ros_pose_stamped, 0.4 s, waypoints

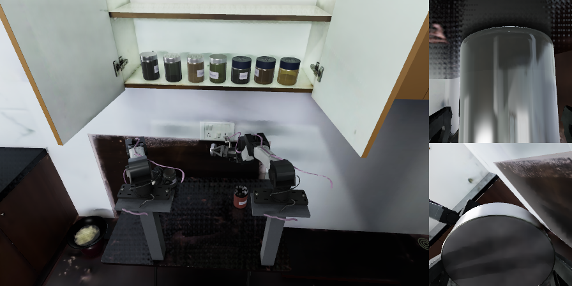R 530 10 236, 21 97 -9, 72 -22 -66, 77. L 462 305 65, 46 -70 -55, 84 55 1, 89. Camera -650 -41 1141, 81 4 -58, 5 -100 0
right_pose: {position: {x: 0.5296, y: 0.0099, z: 0.2364}, orientation: {x: -0.702, y: -0.231, z: -0.343, w: 0.580}}
right_gripper: {position: 0.0769}
left_pose: {position: {x: 0.4623, y: 0.3054, z: 0.0648}, orientation: {x: 0.421, y: 0.773, z: -0.223, w: 0.420}}
left_gripper: {position: 0.0890}

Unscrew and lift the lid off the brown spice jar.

right_pose: {position: {x: 0.5296, y: 0.0099, z: 0.2365}, orientation: {x: -0.702, y: -0.231, z: -0.343, w: 0.580}}
right_gripper: {position: 0.0359}
left_pose: {position: {x: 0.4579, y: 0.3302, z: 0.0919}, orientation: {x: 0.428, y: 0.772, z: -0.213, w: 0.419}}
left_gripper: {position: 0.0896}
